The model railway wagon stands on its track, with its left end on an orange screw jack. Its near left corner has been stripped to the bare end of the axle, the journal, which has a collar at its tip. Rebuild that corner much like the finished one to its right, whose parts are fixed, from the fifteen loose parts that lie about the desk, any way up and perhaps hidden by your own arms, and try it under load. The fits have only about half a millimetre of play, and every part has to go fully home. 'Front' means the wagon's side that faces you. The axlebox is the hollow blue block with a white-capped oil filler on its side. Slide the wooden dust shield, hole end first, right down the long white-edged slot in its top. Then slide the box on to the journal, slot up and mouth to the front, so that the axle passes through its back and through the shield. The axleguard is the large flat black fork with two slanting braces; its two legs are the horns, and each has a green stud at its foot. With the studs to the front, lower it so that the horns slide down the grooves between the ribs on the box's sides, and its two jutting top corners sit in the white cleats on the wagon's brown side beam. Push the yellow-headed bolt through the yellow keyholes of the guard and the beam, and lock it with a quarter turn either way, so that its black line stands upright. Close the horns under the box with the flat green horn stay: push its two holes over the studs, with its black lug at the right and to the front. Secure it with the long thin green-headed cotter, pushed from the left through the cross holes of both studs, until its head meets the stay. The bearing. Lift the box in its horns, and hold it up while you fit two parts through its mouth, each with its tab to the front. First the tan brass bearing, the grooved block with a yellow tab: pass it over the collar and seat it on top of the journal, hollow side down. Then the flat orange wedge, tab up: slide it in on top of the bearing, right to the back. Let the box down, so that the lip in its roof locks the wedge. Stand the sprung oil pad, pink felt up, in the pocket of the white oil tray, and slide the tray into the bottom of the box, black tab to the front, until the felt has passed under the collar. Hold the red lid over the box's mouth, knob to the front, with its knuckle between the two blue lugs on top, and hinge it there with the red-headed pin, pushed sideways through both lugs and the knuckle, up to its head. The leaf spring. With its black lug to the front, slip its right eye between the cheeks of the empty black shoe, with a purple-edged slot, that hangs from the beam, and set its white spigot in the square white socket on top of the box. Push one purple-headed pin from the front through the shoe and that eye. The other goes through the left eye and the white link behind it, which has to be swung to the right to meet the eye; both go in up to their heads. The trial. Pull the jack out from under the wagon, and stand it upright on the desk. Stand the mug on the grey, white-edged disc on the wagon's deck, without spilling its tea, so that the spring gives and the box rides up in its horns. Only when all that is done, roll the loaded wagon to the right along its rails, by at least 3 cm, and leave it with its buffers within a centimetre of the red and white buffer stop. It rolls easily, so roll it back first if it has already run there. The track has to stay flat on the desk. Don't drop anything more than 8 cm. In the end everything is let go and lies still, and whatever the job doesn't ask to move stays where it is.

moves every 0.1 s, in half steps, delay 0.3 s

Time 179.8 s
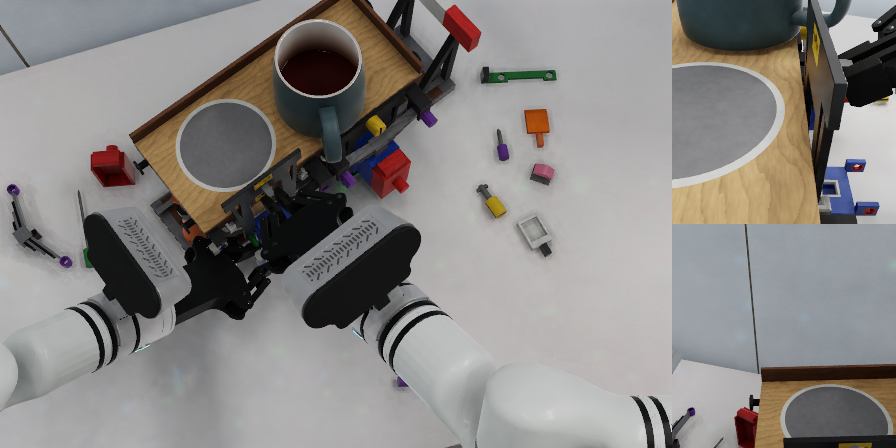C573 R481692314446550568578500562006e579653257 L478719307561563548562500421020e420646217

Re499492514 L464530396521480473500
R500516500e501494508 L485538394516480470500
R500530502 L498528410513480472500
R502538500 L501514439512486478500
R500538500 L502510454507490483500
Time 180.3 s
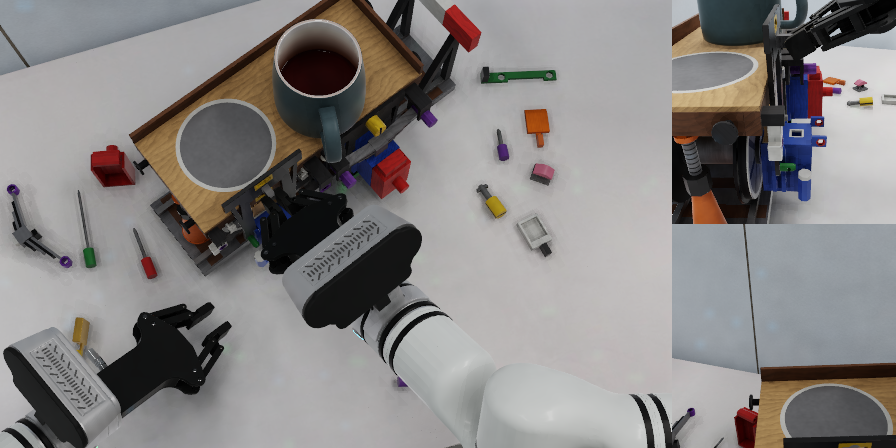C573 R481692314446550568578500562006e579652258 L467719288562547563569505428020e420652193

R500532500 L503498482504496491500
R498526498 L505498495
R498520498 L504494503
R500516498e497496508 L504496501
R500510500e498494510 L504496501
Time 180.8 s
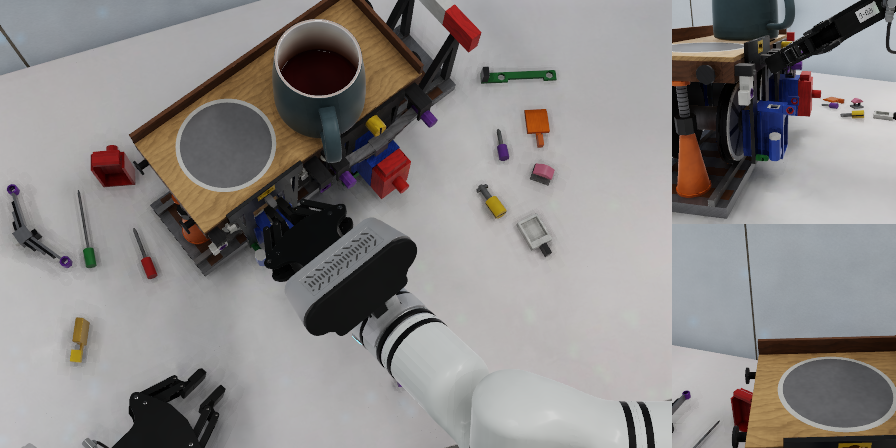C573 R481701315446550568578500562007e579653256 L466723276561534572576501435020e430657183

R502508500 L504496501
R500504498
R500504498
R500504498
hold
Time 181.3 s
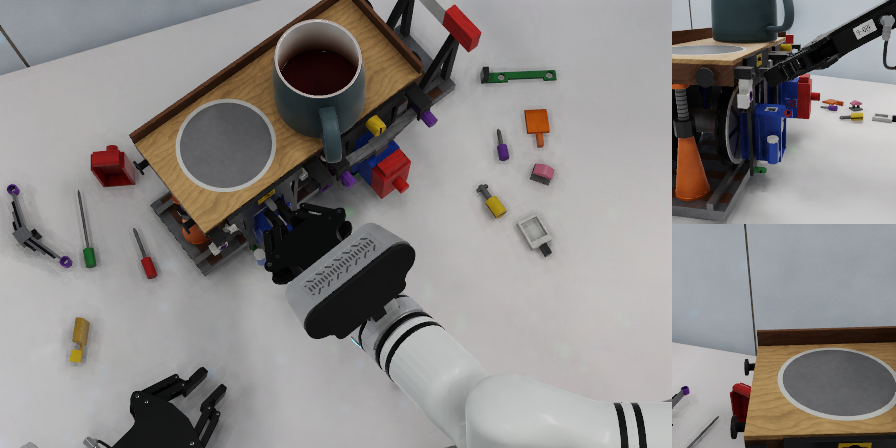C573 R481703315446549568578500562007e579653256 L466723276561534571576500435020e430657183

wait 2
R500502498500500500514
R500502498500500500507
hold
R502496502
R502498502
R500498502
hold
R510488488
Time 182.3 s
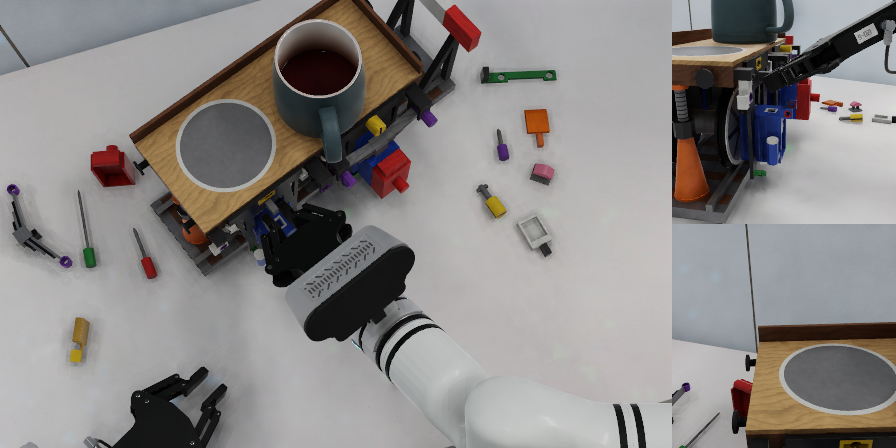C573 R481704314446550568578500562013e580653256 L467723276561534571576500435020e430657184

R521480473
R560490472495504495500
R593502479489506492500
R621522494482510487500
R633536504479512484500
R637540509479512484500
R635540505479510484500
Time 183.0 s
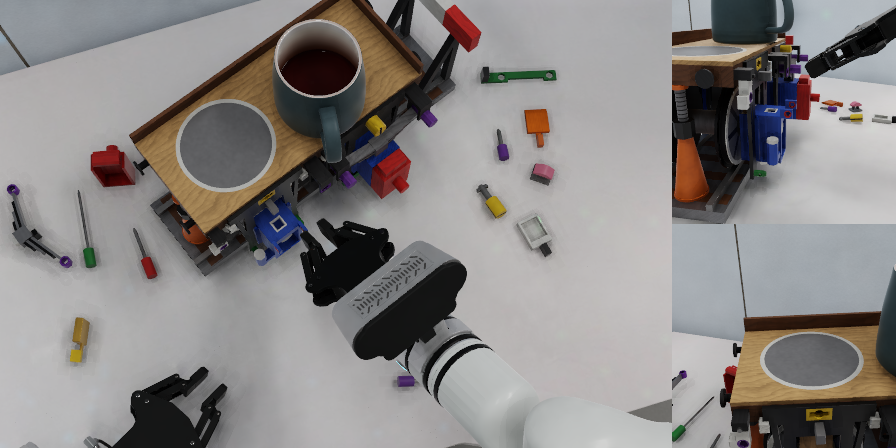C573 R494701308449555566580501560013e589650254 L467723276561534571576500435020e430657184

R633536504479510484500e572440497
R633536506479510484500e564436496
R617532503480510486500
R603526505484508487500
R575518504490506490500
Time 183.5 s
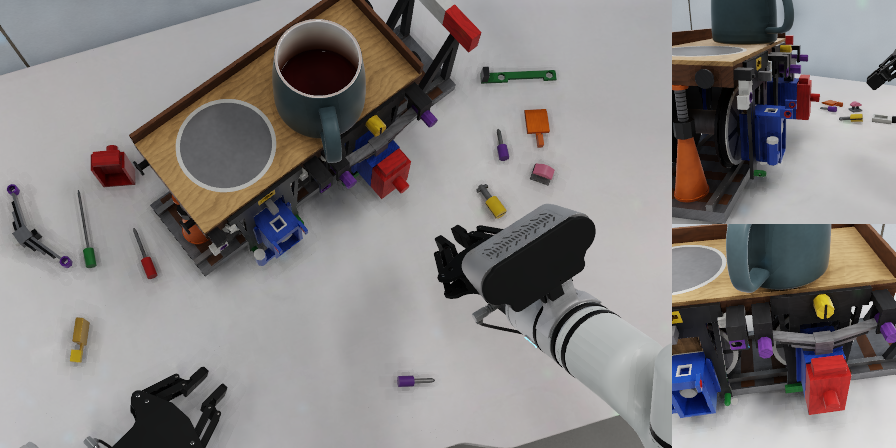C573 R527711310464573558585501552013e608637255 L466723276561534571576500435020e430657184

R556514504493504493500
R526508501
R512502502
hold
hold
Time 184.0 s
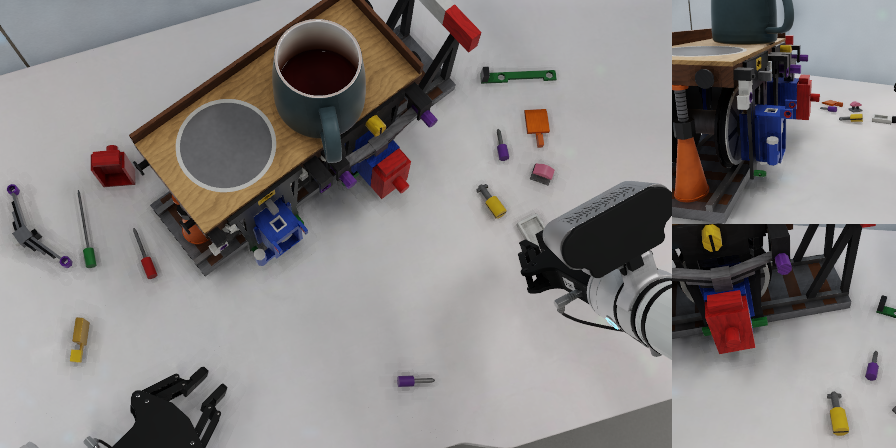C573 R547717310473582551588500547013e616626256 L467723276561534571576500435020e430657184

hold
hold
R488510518500498500519
R479520539500498500519
R468530553500498500512
R461538558
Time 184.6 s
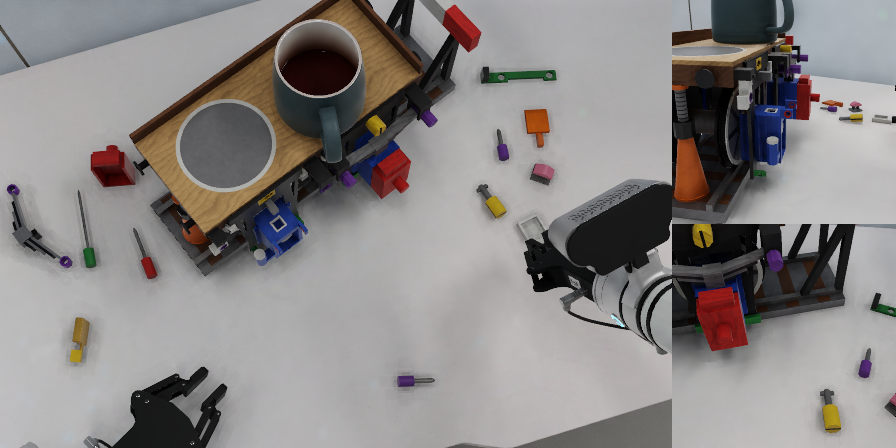C573 R548717311474582551588500547017e616625257 L467723276561534571576500435020e430657184

R468536541
R478530520
R488526508
R490522508
R491520506
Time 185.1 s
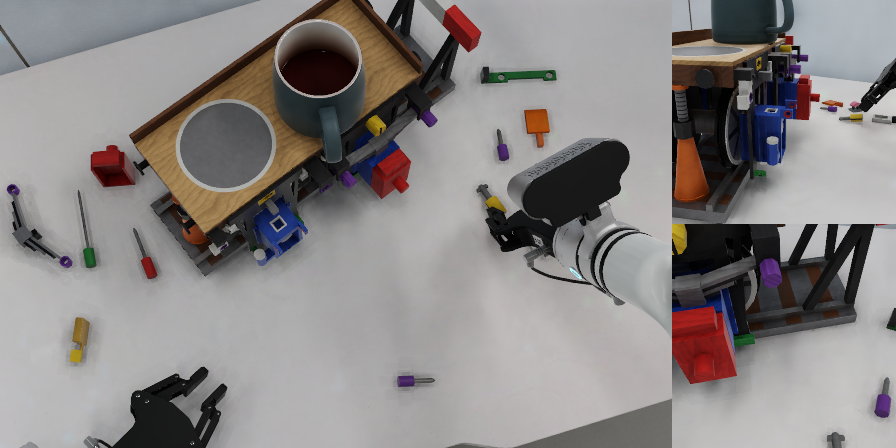C573 R542725323474582550588499548032e607629264 L466723276561534571576500435020e430657184

R493520505
R495512503
R496504501
hold
hold
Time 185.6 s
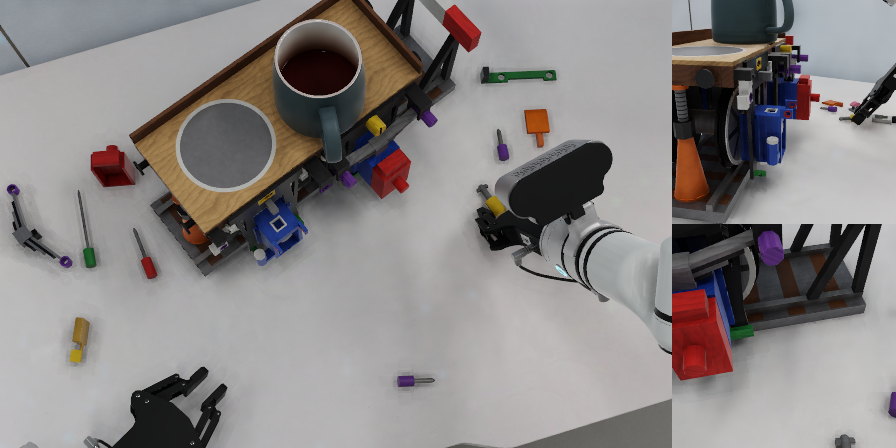C573 R541731324473582550588499548032e604633265 L466723276561534571576500435020e430657184

hold
hold
R500502500500498500475
R500504500500498500475
R502502500500500500486
R502502500500500500494
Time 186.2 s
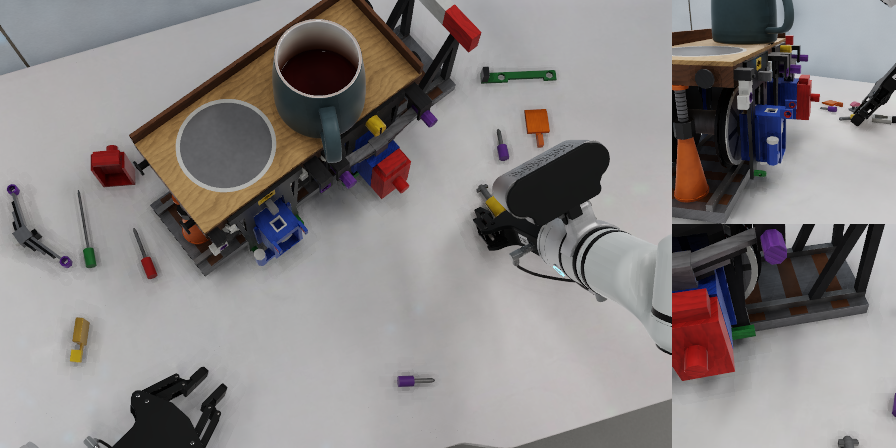C573 R540731324473582550588500548027e604633265 L466723276561534571576500435020e430657184

R502484500500500500494
R502464500500500500494
R486442489502500502490
R474428477504498503490
R447432458506494503490
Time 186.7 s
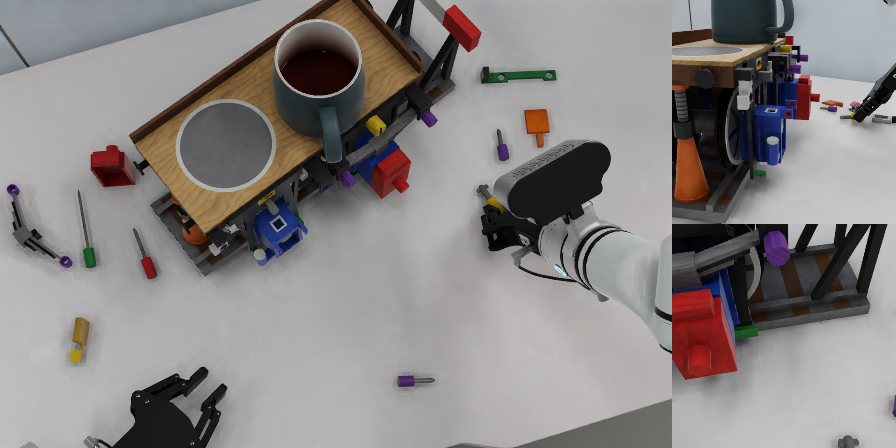C573 R540729324473582550587500549013e604632265 L466723276561534571576500435020e430657184

R432440449508492503490
R411448445509490508490
R405450452509490508490
R396456458507490507490
R386456467509490508490
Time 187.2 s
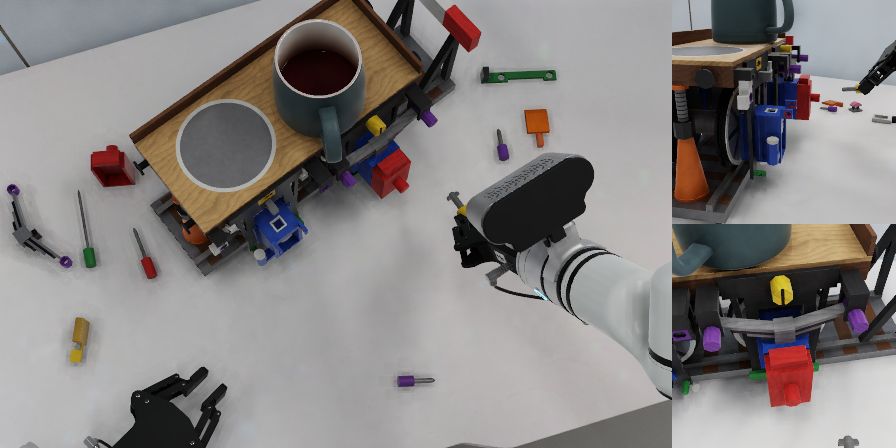C573 R528713315468579552585500553013e604631266 L467723276561534571576500435020e430657184

R385462473509490506490
R384468477507490507490
R400476490505492505490
R414482500505494505490e432518504
R441490511e455510502
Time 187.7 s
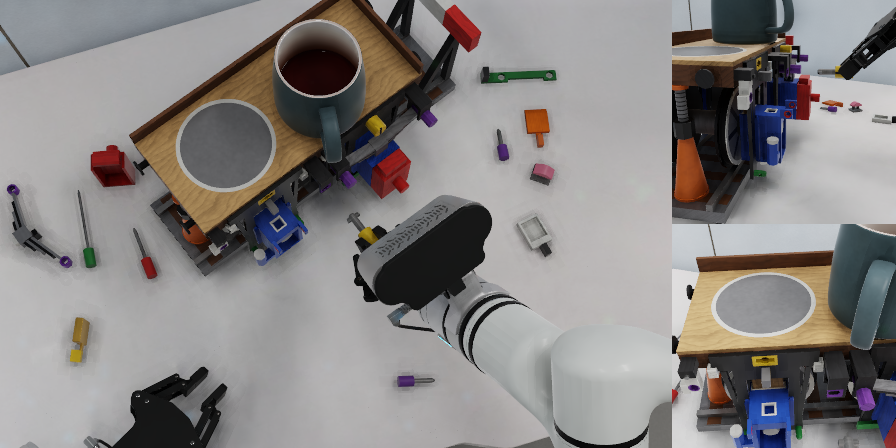C573 R504703307460574555581499559013e590640269 L467723276561534571576500435020e430657184

R462496517
R481498513
R491500502
hold
hold
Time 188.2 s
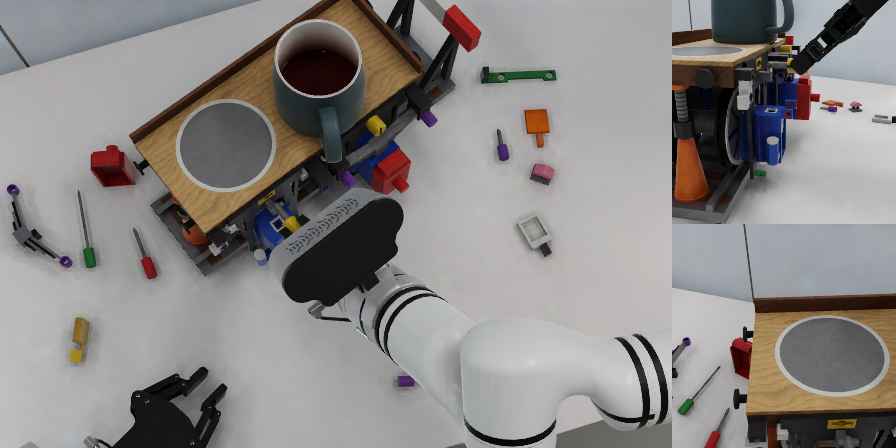C573 R486699309456570556578500562013e575643271 L466723276561534571576500435020e430657184

hold
R495498503496498497490
R493498507494498497490
R492496511
R494500511
R494498511
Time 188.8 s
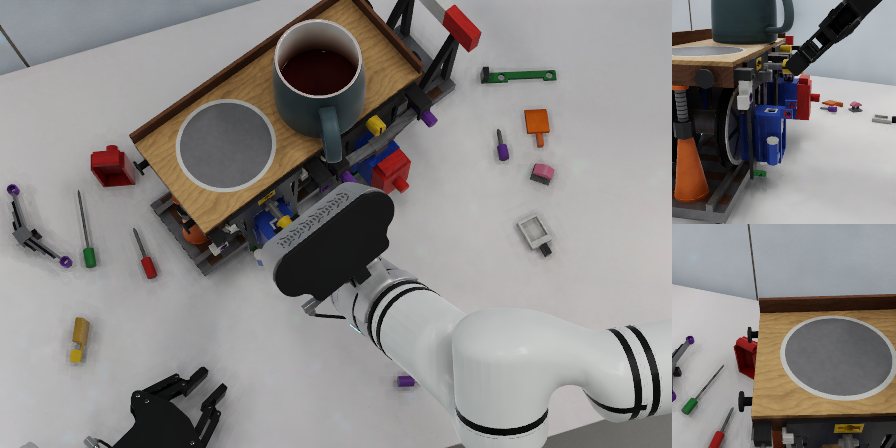C573 R485700309456572554578500563013e574642272 L466723276561534571576500435020e430657184

R492500509
R495500505
hold
hold
hold
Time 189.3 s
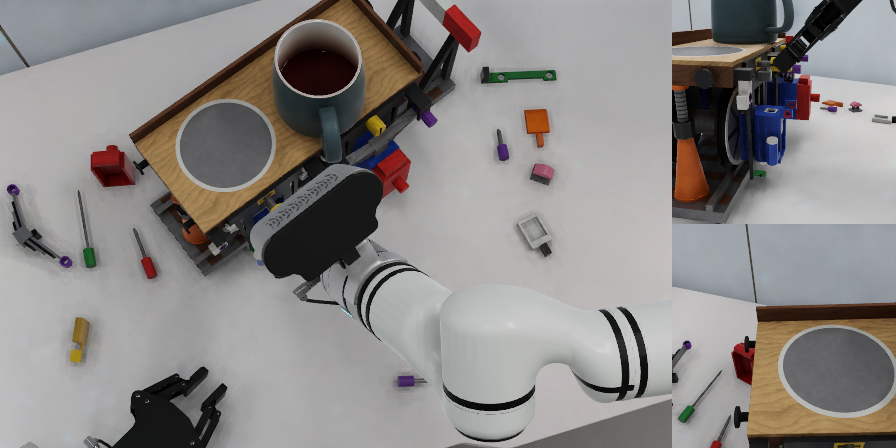C573 R483699312456572554578500563013e572640274 L466723276561534571576500435020e430657184

R495500503
R490500508
R490500512
R490500512
R493500505
hold
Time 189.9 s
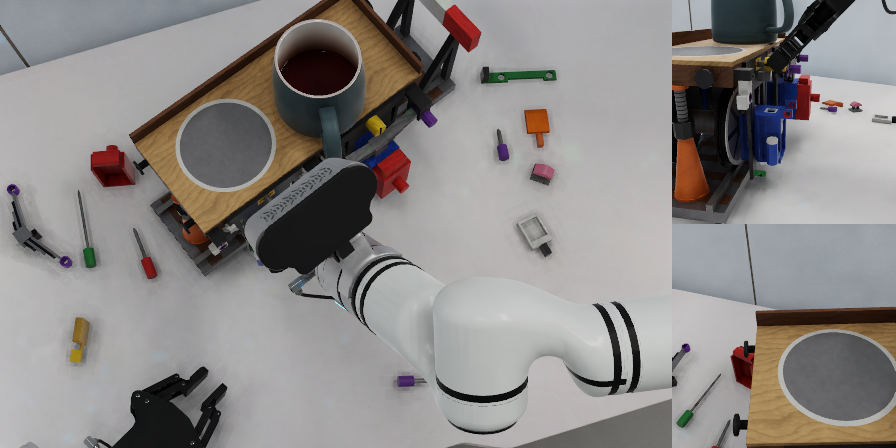C573 R482699313456572554578500563013e571640274 L467723276561534571576500435020e430657184

hold
hold
R498500500500500500514
R498500500500500500511
R500500500500500500508
hold
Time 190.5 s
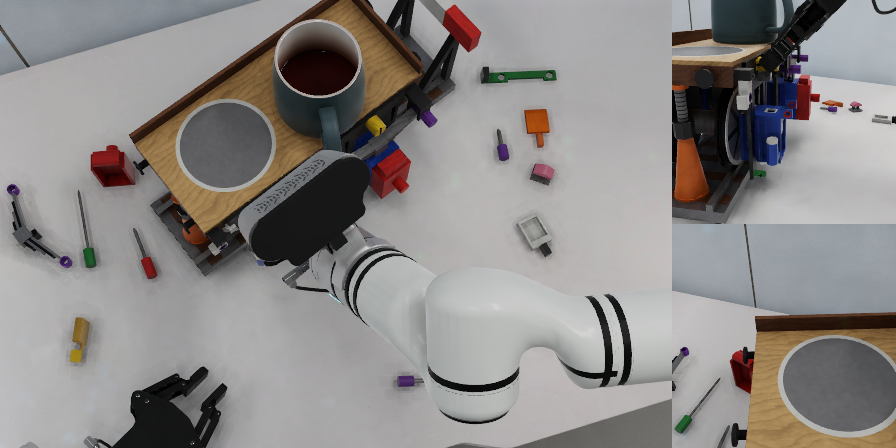C573 R481699315457572554578500563013e570639275 L467723276561534571576500435020e430657184

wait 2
R502500498507502507500
R505498495516502513500
R506500491521500516500
R506500491525500519500
R508500491525500521500
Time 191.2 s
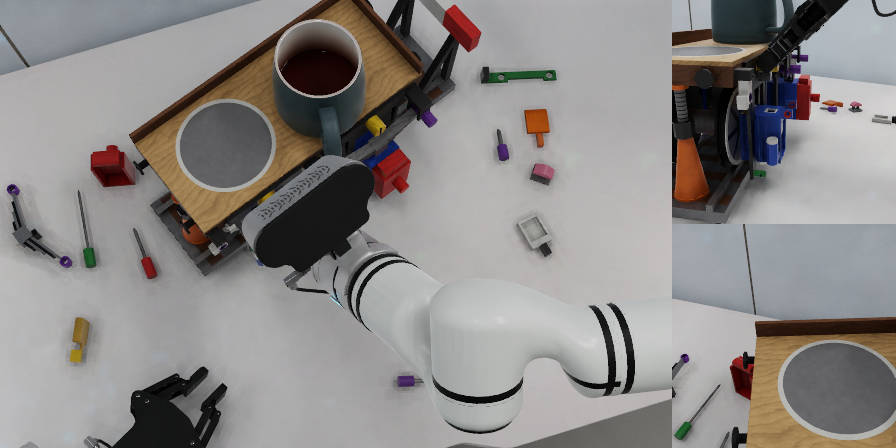C573 R481699315455570556578500562023e571640274 L467723276561534571576500435020e430657184

R508500491523500520500
R509502494523502519500
R508502491525500517500
R508502489525500517500
R508500489525500517500
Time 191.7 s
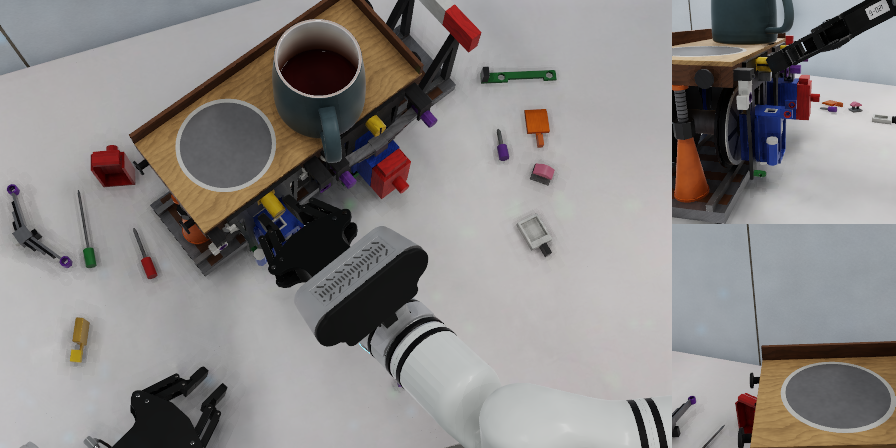C573 R482698313444545570578501562023e581651258 L467723276561534571576500435020e430657184

R496500501517500509500
R485500514508498503500
R486496512
R493498503e496504491
R496498499e498504487
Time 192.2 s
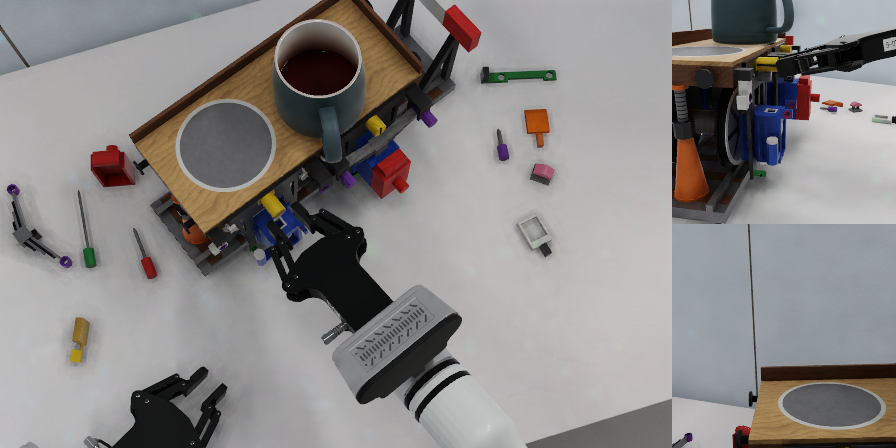C573 R483699312440525576579500562023e583657246 L467723276561534571576500435020e430657184

hold
hold
hold
R500500500500500498484
R500498500500500498484
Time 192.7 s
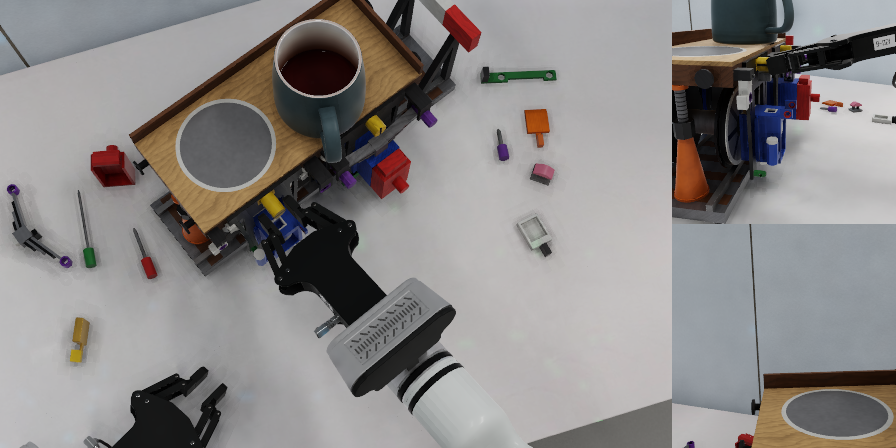C573 R482698313439523576578500563023e581657246 L467723276561534571576500435020e430657184

R500498500500502502491
R500498500500500502495
R500498500500500500495
R500498500500500500495
hold
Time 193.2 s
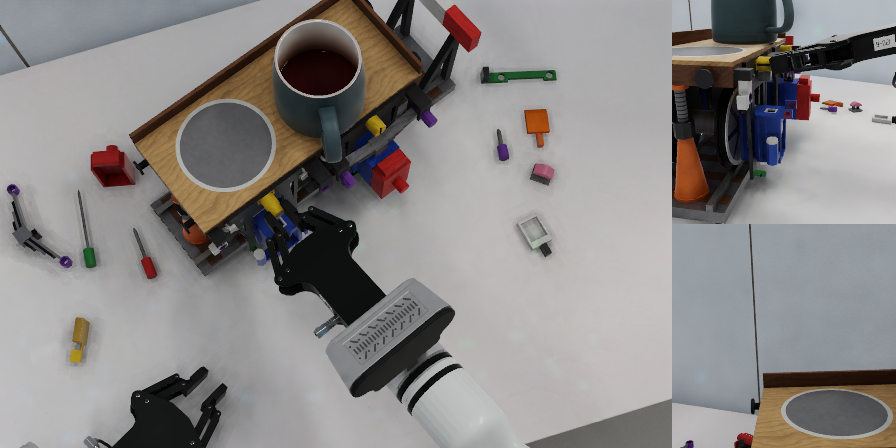C573 R482698313439524576578500562013e581657246 L467723276561534571576500435020e430657184

R500500502
R500500502489500514490
R500500502479500527490
R500500500471500535490
R500500500466500542490
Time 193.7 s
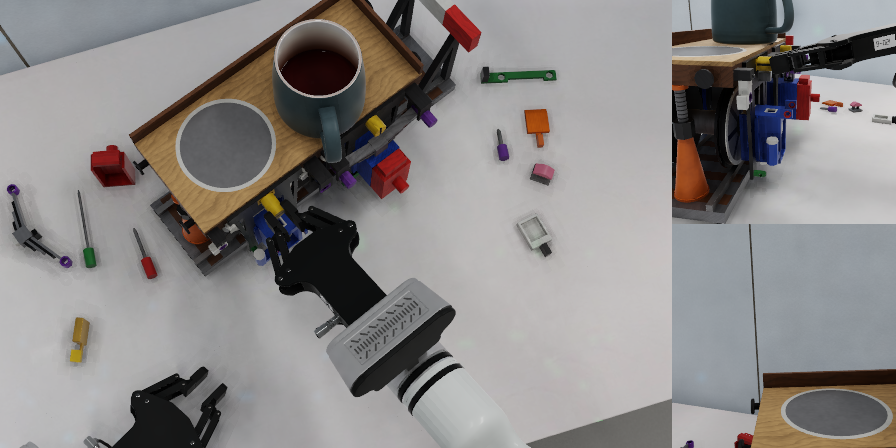C573 R482698313439524576578504562013e582657246 L467723276561534571576500435020e430657184

R500500500468498543490
R500500500468498541490
R500500502468498541490
R500500502468498543490
R500500500470498543490e498494512
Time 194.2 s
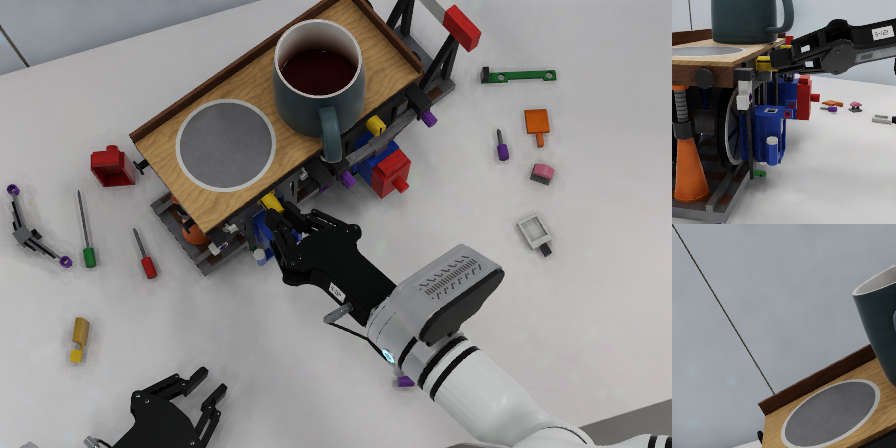C573 R482698313431521569568551553013e585655249 L467723276561534571576500435020e430657184

R500500500470498541490e493498507
R500500500468498543490
R500500500468498543490
R498500502468498541490
R498500502468500541490e472514489
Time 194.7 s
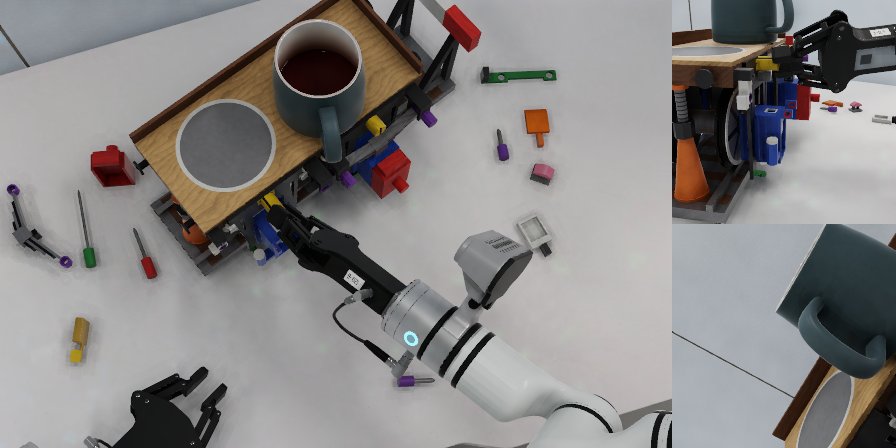C573 R482698313424511564537588529013e585653252 L467723276561534571576500435020e430657184

R498500500475500534490e475516479
R500502498481500527490
R498500500490500512490
hold
hold
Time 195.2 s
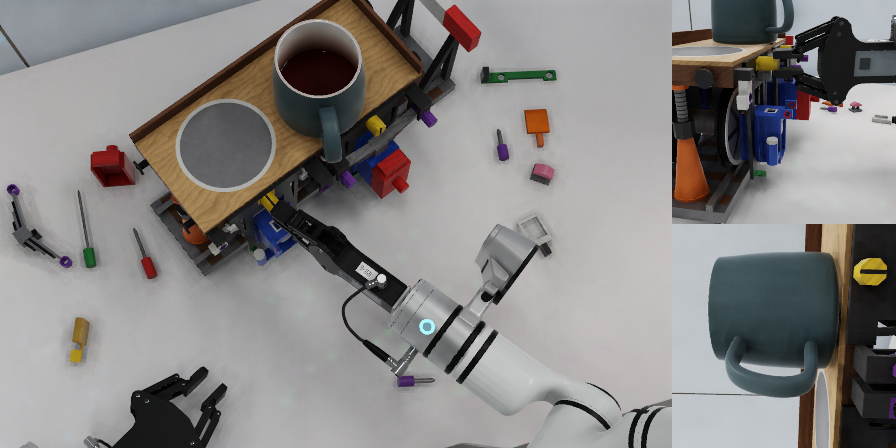C573 R482698313421501561502600502013e579655253 L467723276561534571576500435020e430657184

hold
hold
R500500500500500500514 L492494509508492512480
R500500500500500500510 L484488519514484525480
R500500500500500500507 L470484529520472544490
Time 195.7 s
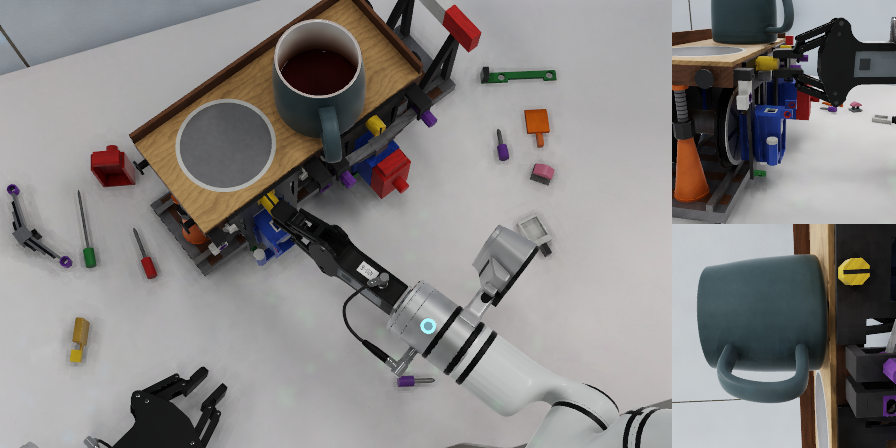C573 R482698313421500561499600499013e578655252 L467723276561534571576500435020e431657182

L460480539524462557500
R514502488 L454478548517456564500
R528502479e532506471 L451476556510452567500
R539504477e539506465 L439478566494456568500
R542508473 L436486572476456563500e400518581
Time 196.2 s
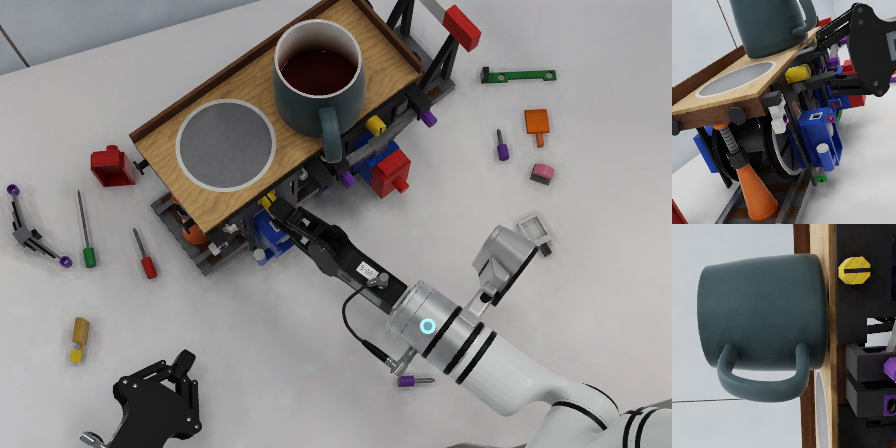C573 R482698313421500561499600499023e578655252 L460719284531538587580540454000e443658171

R525504484 L407494576450474570500e348516663
R511502498 L400510577422486569500e366498742
R502500500 L430532572401516551500e363452776
L459536570392544533500e384400784
L468526561403556519500e414372744
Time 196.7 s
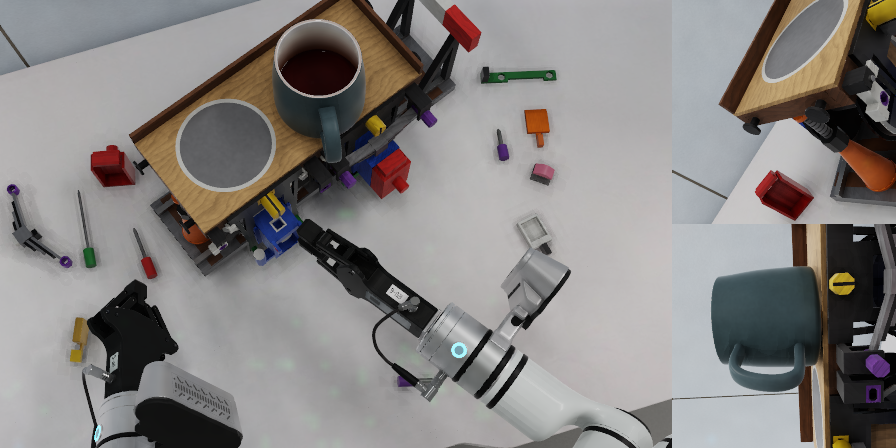C573 R488698308421500561499600499023e585656247 L444714301483550585562572470000e443658182

Re500504488 L472504564417558507500e455360711
Re501504486 L479486559443544498500e491380657
R501506496 L487480550467528494500e519412607
L495486528488510498500
L501496506
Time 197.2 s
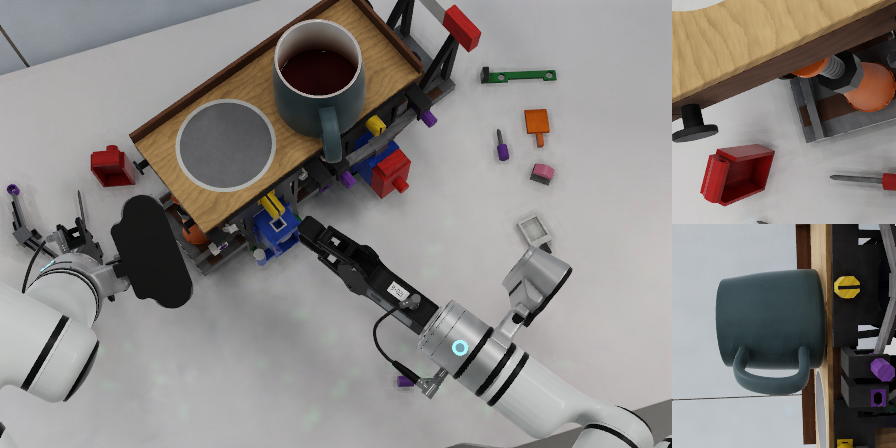C573 R489698308421499561499600499023e585656246 L432725312487590541530543415000e425644226

hold
hold
hold
hold
hold
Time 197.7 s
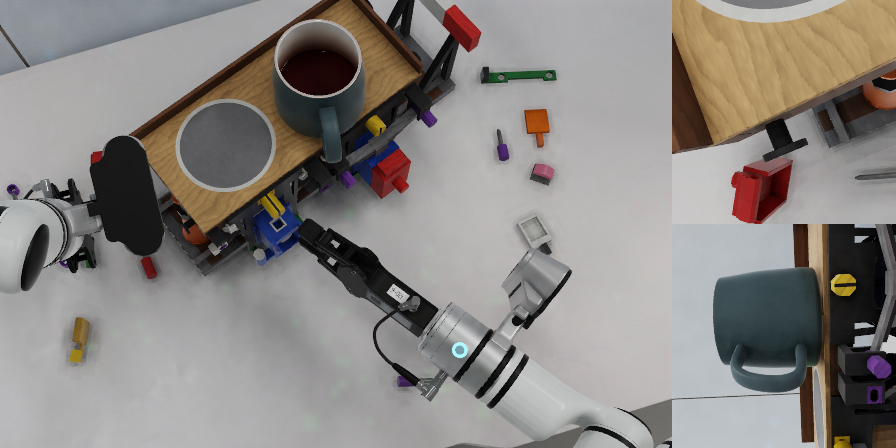C573 R489698308421499561499600499023e585656245 L431722317491594533523535409000e427634238

hold
L496514499
L494526499
L496526497
L498522498
L496520499
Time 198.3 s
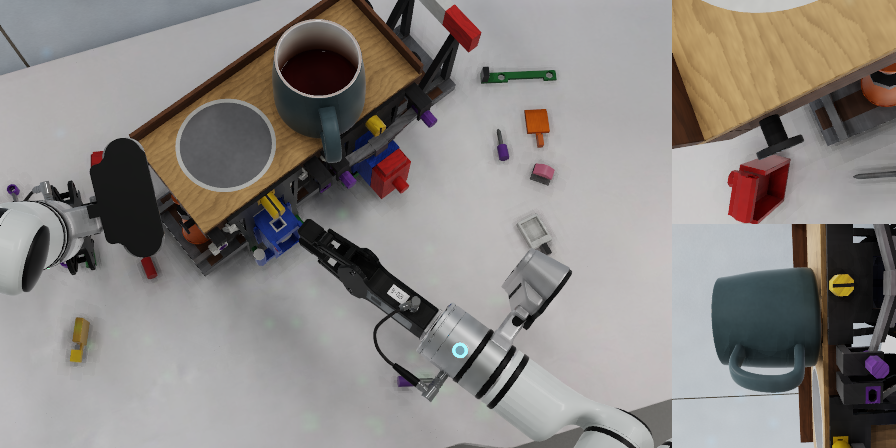C573 R489698308421500561499600499023e585656245 L430724317491594533523534409000e427634238

L496518499
L500516500
L500516502
L503510496
L505502493
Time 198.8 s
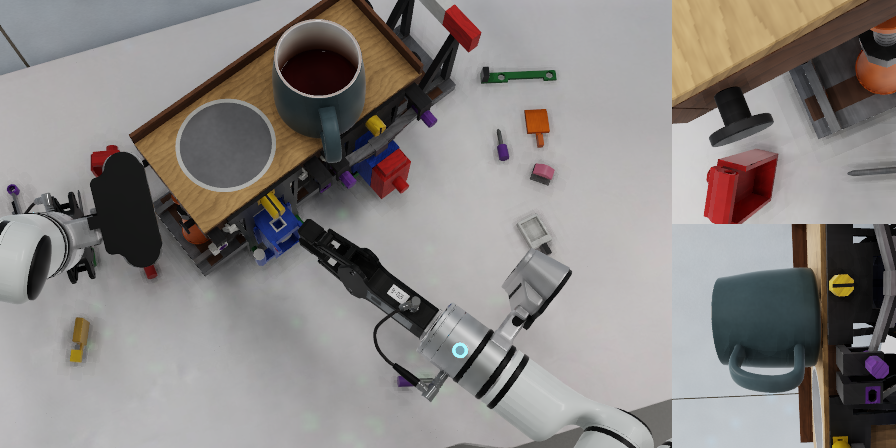C573 R489698308421500561499600499023e585656245 L429730316491594533523534409000e429636238

L505500483
L500500476
L503500474
L503500472
L505500472
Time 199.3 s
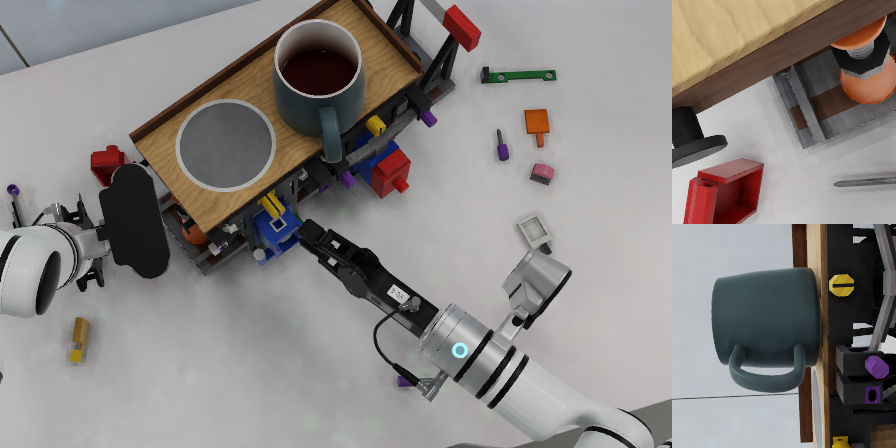C573 R489698308421500561499600499023e585656245 L431731314492594533523534409000e428638236

L503500474
L499480486
L495460495
L491454502
L491458502
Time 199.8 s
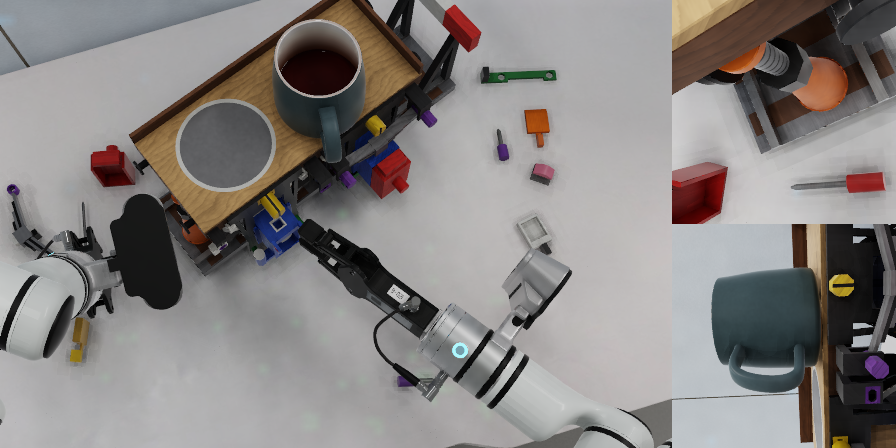C573 R489698308421500561499600499023e585656245 L434731307492594533523534409000e425641231

L493474503
L495490503
hold
hold
hold
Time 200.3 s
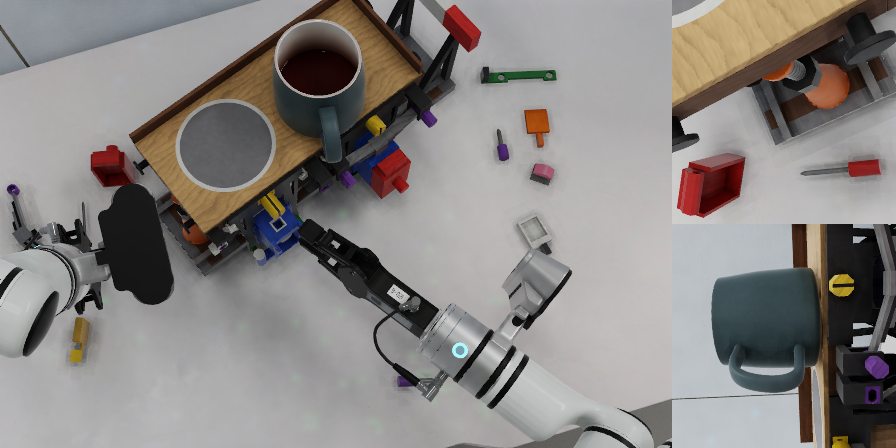C573 R489698308421500561499600499023e586656244 L433723307491594533523534409000e421639229

R519494508485508505500 L499492494507484493529
R536488513472516511500 L503484484513468486529
R569482523450528517500 L500482465519446477522
R588482531432538524500 L502480458524428468505
R599488535425544529500 L506488448527420462500
R597496536423548532500 L510492445530416459500
R584500538428552539500e518490489 L512502445530418457500
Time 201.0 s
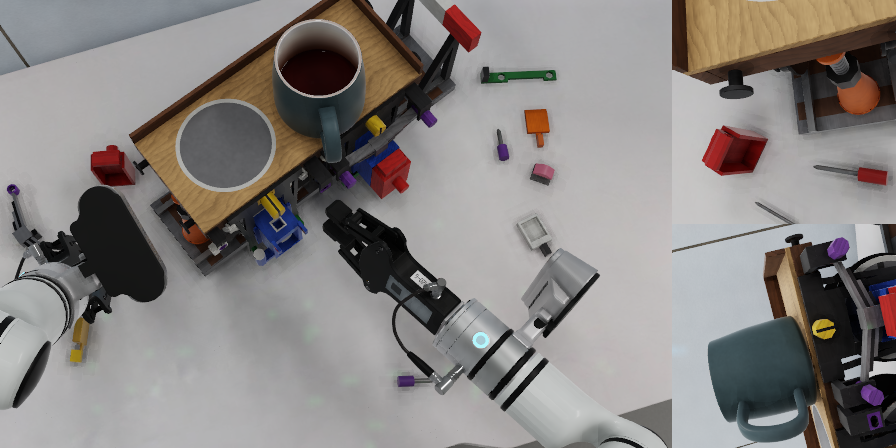C573 R497694312431510571486595473023e594654238 L434718304492590542555539426028e420644220

R552500526445540535500 L510506467517456475500
R564510538435548533500e522484569 L510506467517454473500
R571524554432558536500 L507502471527442466500e557518421
R569526566434566539500 L511514461525442466500e560510420
R554534569443568534500 L503510472517458477500
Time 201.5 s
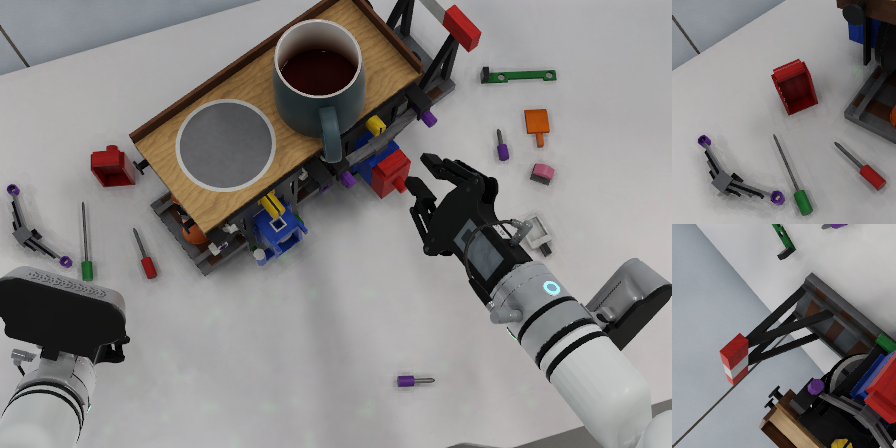C573 R518692322455536582448564443023e600653228 L435717293488582556596524484028e431658195

R543538573449568533500 L504508480512470482500
R529542562458560529500e412508571 L505502493508486491500e501496482
R518536556465550522500e419496566 Le472494499
R505530538475536516500 L491498502
R500518531484526511500 L494500501
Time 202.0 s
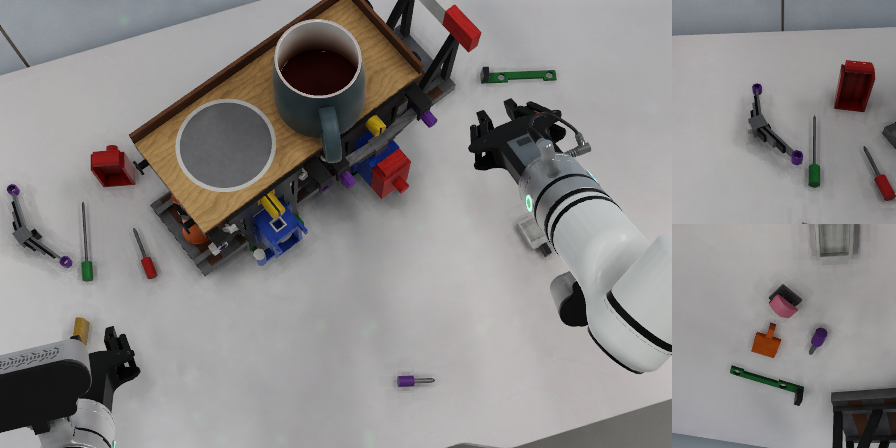C573 R537702341488569572405514471023e590653249 L437719286483575564597500526028e444660180

R499510514491512506500
R495500503 Le481496503
Le481496503
L494500499
hold
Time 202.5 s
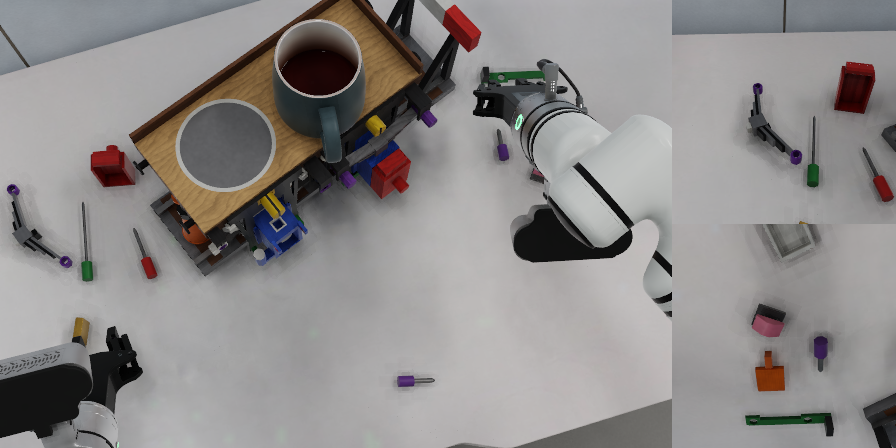C573 R540708349497579561400499495023e578651259 L437719286483575564597500526028e440660180

hold
hold
hold
hold
hold
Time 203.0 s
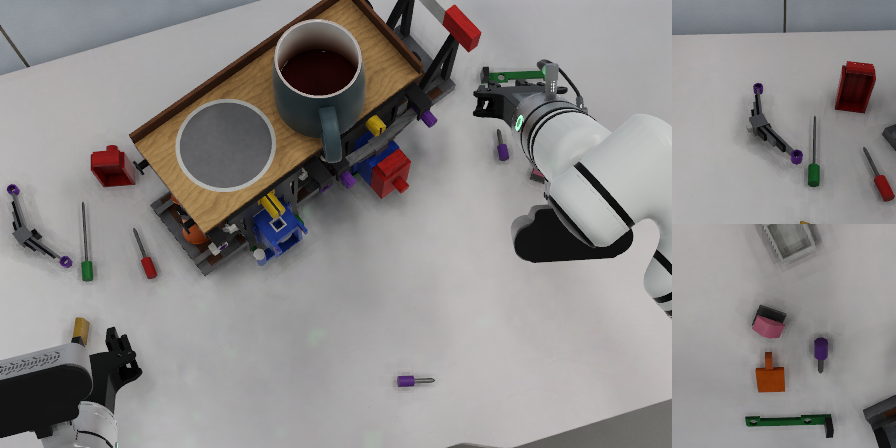C573 R540708349497579561400500495023e578651260 L437719286483575564597500526028e439659181

hold
R499514516
R498530530
R498548546
R493560558
R491556551
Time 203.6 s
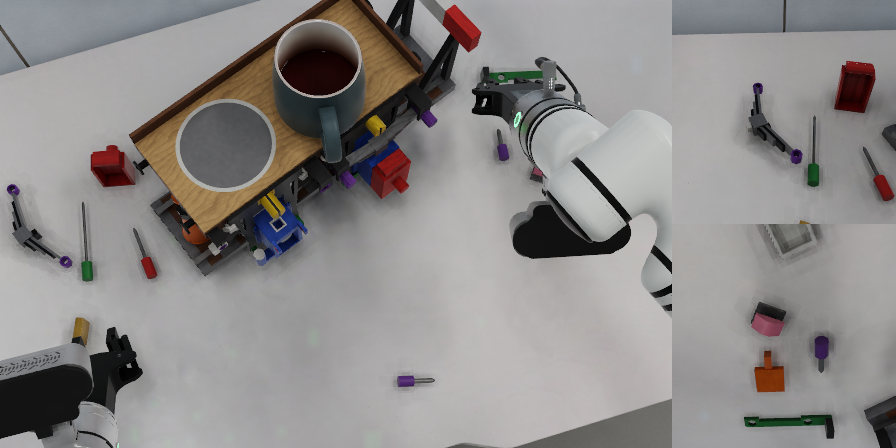C573 R540710351497579561400500495023e577651261 L437719286483575564597500526028e438659181

R488546543
R491534527
R491524515
R492520511
R494520509
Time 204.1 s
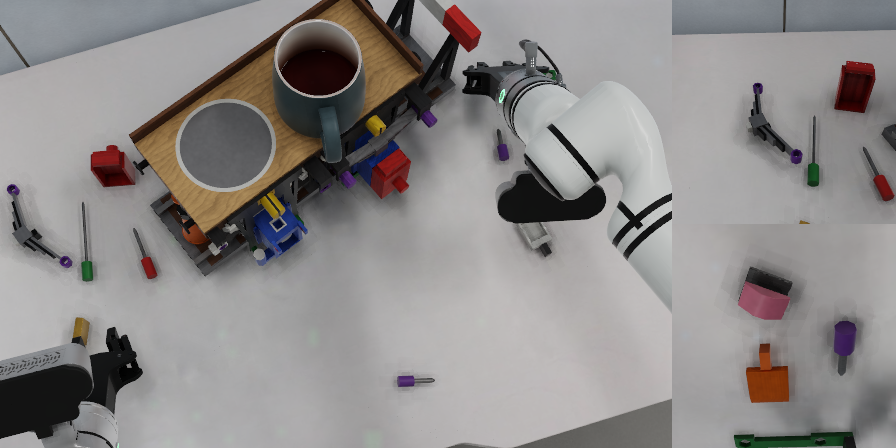C573 R541723363497580561400500495023e570647267 L437719286483575564597500526028e438659181

R495516507
R495516507
R497510504
R496504501
hold
